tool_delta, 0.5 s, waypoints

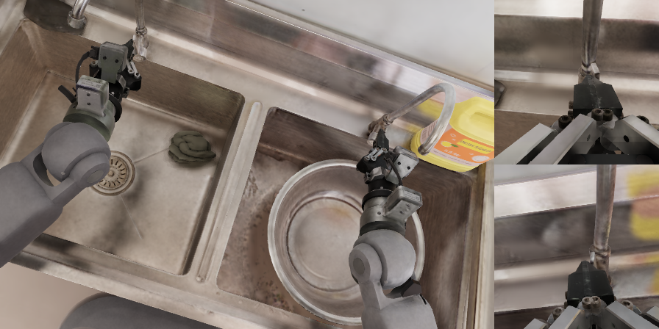R 430 776 333, 25 35 90, 96 1 -27, 0. L -76 783 485, 18 34 92, 98 0 -20, 0. Camera 863, 18 94 30, 98 -19 0

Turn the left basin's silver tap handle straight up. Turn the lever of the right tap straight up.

R500500500499500499500 L501504500500500499500
